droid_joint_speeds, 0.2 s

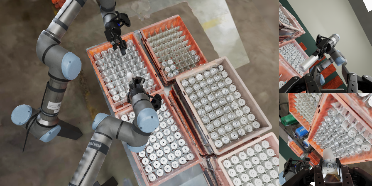R joints -59 -92 -100 -36 116 101, 555 5 383, 29 69 -66, -77 -24 -59, 35. L joints -71 -141 -29 -201 43 131, 601 163 421, -39 -91 14, -45 32 83, 63. Camera 370 -273 1265, 19 24 -95, 78 -63 0

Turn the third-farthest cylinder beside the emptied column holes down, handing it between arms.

[-0.14, -0.06, -0.30, 1.08, 0.39, 0.32, 1.00, 0.00, 0.00, 0.00, 0.00, 0.00, 0.00, 0.30]
